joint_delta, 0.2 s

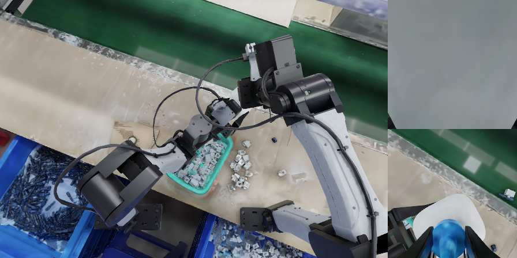R joints 21 83 90 -67 4 6, 330 -119 263, 50 12 -86, 23 -97 0, 26. L joints -44 103 37 58 5 1, 330 -110 141, 65 -75 -15, -76 -65 0, 61. Camera 48 20 814, 30 1 -96, 2 -100 0

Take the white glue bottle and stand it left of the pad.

R500500500501500500520 L499498498502499500460
